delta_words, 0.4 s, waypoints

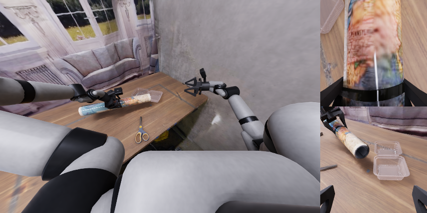R 178 331 517, -95 19 24, 25 0 97, 89. L -281 429 460, 40 81 42, 31 31 -90, 59. Base. Camera 545, 0 71 70, 100 -1 0

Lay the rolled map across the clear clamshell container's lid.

R right 0 L right 96 up 2 away 84 ccw 25 tipright 1 close 7 B500500500
